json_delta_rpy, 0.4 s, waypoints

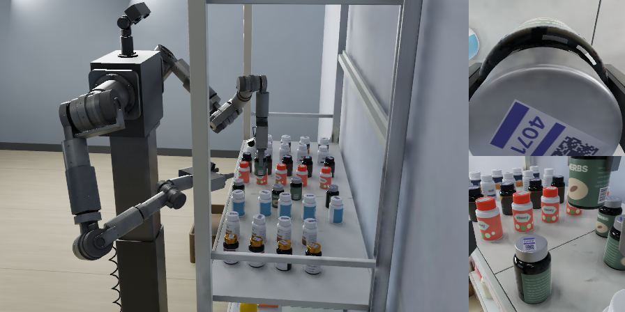R 337 -21 155, 58 81 -11, 81 -58 -1, 69. L 470 72 176, -1 1 -100, -6 100 1, 48. Camera 558 -1776 867, -10 93 -34, 99 10 0

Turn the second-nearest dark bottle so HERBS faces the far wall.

{"right": {"position": {"x": 85.5, "y": 50.6, "z": -14.2}, "rotation": {"roll": 0.0, "pitch": 0.0, "yaw": -2.7}, "grip": 0.84}, "left": {"position": {"x": 0.0, "y": -0.1, "z": 0.1}, "grip": 0.44}}
